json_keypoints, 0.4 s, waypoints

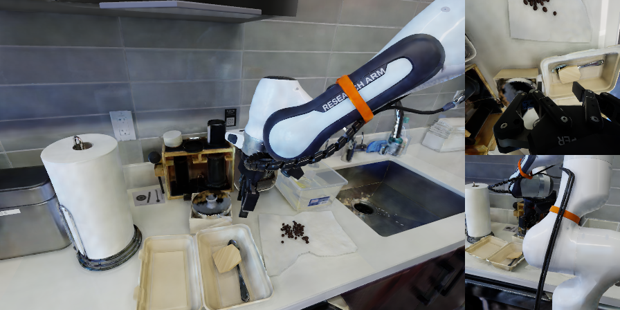R 615 188 142, 10 15 -98, -83 55 0, 63. Camera 246 501 550, 71 -53 -46, -58 -81 3
{"arm": {"points": [602.8, 170.5, 260.3, 649.5, 165.0, 142.3, 580.0, 211.0, 142.1]}}

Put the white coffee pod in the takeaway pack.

{"arm": {"points": [621.6, 17.1, 317.1, 652.3, -6.7, 196.1, 613.7, 67.3, 200.7]}}
